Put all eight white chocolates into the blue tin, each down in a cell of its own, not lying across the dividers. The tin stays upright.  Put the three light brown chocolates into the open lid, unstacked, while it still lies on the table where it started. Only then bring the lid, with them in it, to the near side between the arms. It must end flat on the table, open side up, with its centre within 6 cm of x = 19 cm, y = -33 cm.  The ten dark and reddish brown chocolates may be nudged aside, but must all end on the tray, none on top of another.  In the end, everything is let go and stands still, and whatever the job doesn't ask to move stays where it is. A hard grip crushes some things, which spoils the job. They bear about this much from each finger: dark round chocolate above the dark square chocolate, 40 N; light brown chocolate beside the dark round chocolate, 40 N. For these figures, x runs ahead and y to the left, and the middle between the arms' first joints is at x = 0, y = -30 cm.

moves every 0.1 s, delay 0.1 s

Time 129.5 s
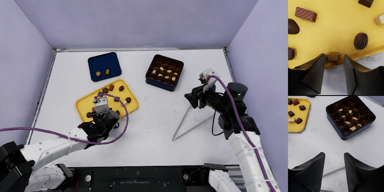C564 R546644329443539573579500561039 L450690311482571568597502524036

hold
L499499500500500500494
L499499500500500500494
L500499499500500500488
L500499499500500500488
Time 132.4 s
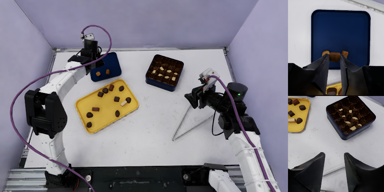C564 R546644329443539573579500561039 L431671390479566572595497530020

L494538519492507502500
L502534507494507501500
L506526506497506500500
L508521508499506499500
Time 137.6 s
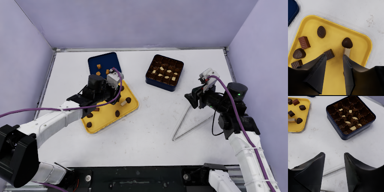C564 R546644329443539573579500561038 L466675339547564561578501438032

L519520487503515497500
L517519495503510497500
L515514499502507497500
L513513499501506497500
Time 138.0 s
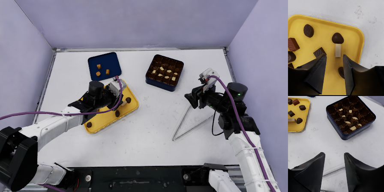C564 R546644329443539573579500561038 L468678335554562557571503429032

L512511496499506498500
L511510496499505498500
L510511495498505499500
L510511495498505499500
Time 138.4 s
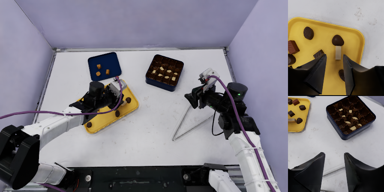C564 R546644329443539573579500561038 L469679335555560557570503429032

L508511495498504499500
L506507496499503499500
L503502498
hold
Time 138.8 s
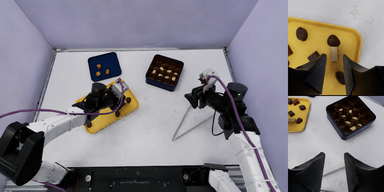C564 R546644329443539573579500561038 L471682334558561554568501426032

hold
hold
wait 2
L499508502
L499516503
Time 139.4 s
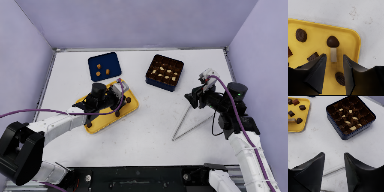C564 R546644329443539573579500561038 L472681334559560554567501426032

L500523504
L500526504
L500521505
L501515507
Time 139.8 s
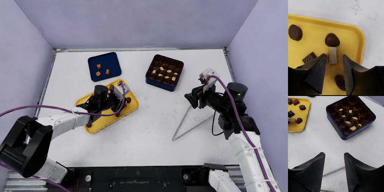C564 R546644329443539573579500561038 L472689334558562553567501426032

L501507506
L501502506
L500499504
L499498503
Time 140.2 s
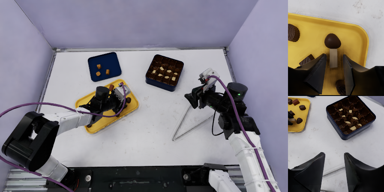C564 R546644329443539573579500561038 L472692335559561554567501426032

L499500502
L498500501
L498500501
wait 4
L499501500500500500494
L500501500500500500494
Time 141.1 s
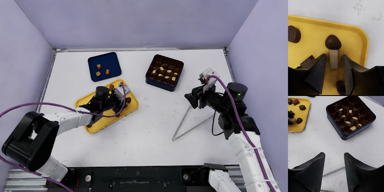C564 R546644329443539573579500561038 L472691335559560554567502426031

L500501500500500500488
L500500500500500500488
L500500500500500500488
L500501500500500500489
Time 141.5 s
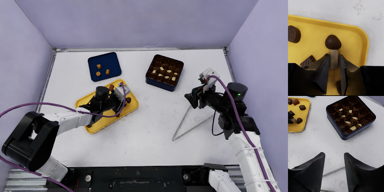C564 R546644329443539573579500561038 L472691335559560554567502426017

L500501500500500500491
L500501500499500500492
L500501500499500501495
L500501499499500501495
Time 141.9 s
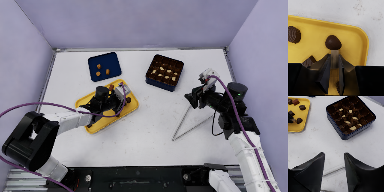C564 R546644329443539573579500561038 L472691336559560554567502426014

L500492500501500499504
L500483502504500498500
L502459504509500496500
L505436507514500493500
L520420520516495492500
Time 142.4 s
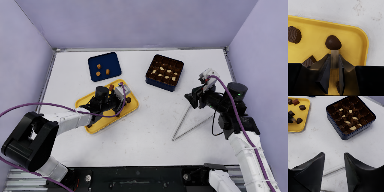C564 R546644329443539573579500561038 L472689336559558555567503426014

L533417533515490493500
L552434547507483496500
L564451553500478499500
L564477552492474501500
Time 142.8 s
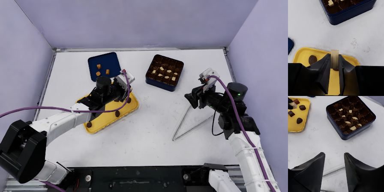C564 R546644329443539573579500561038 L485665347560544567571510430014

L556497546486471503500
L545505537485472504500
L538504531486473503500
L531505524488476503500
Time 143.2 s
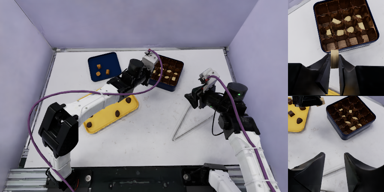C564 R546644329443539573579500561038 L508662364547549573583505444014

L527507519489479503500
L516518511490484503500
L507528504491487504500
L496531498492491505500
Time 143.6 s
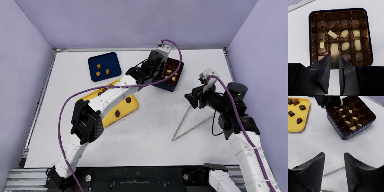C564 R546644329443539573579500561038 L519665372536555576590501457014

L495522499495493503500
L497505499499495501500
L499492501501495499500
L499488501502495499500
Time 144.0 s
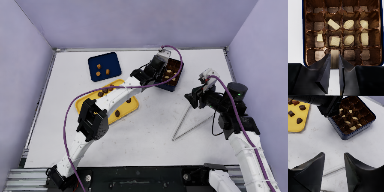C564 R546644329443539573579500561038 L518676372531562572591502460014

L499488501502496499500
L499488501502496499500
L500488501502496499500
L500489501502497499500
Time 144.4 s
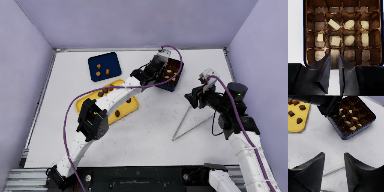C564 R546644329443539573579500561038 L518675372530562573592502461014

L501489500
L501492499
L501494499
L501494499
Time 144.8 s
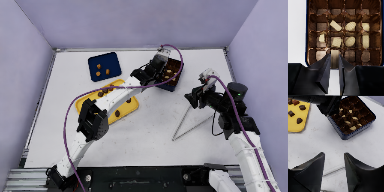C564 R546644329443539573579500561038 L518674372528561574593502463014

L500494500
L500494500
L500494500
L500494500
L500494500
L500495500
L500495500
L500495500
L500495500
L500495500
L500495500
L500496500
L500497500
hold
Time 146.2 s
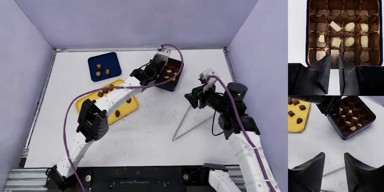C564 R546644329443539573579500561038 L518673372528560575593502463014

hold
L500503500
L500503500
L500503500
L500503500
L500503500
L500503500
L500503500
L500509500
L499515501
L499520501
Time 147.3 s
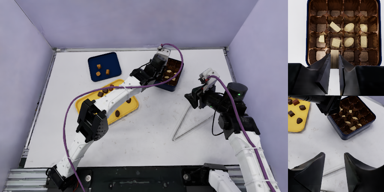C564 R546644329443539573579500561038 L518673372529560574593501463014

L500522501
L501518503
L502515505
L503509505
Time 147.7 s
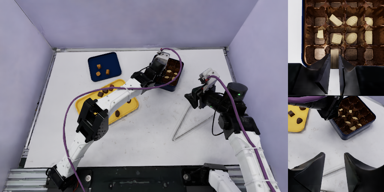C564 R546644329443539573579500561038 L517679371528562573593502463014

L501508504
L500508502
L500508502
L499508501
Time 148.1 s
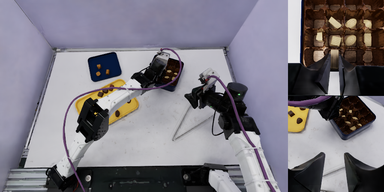C564 R546644329443539573579500561038 L518679372529560574593501463014

L499507501
L499507501
L499505501
L499504501
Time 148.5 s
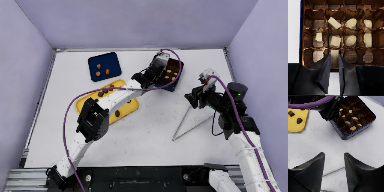C564 R546644329443539573579500561038 L518680372529560575593501463014

L499504501
L499504501
L499504501
L499504501
L500504500
L500503500
L500503500
L500503500
L500503500
L500503500
L500503500
L500503500
L500503500500499501514
L500503500500499501508
L500503500500499501506
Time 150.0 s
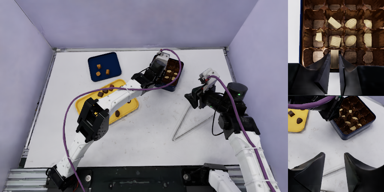C564 R546644329443539573579500561038 L518680372529560575593501463020

L499503501
L499502501
hold
hold
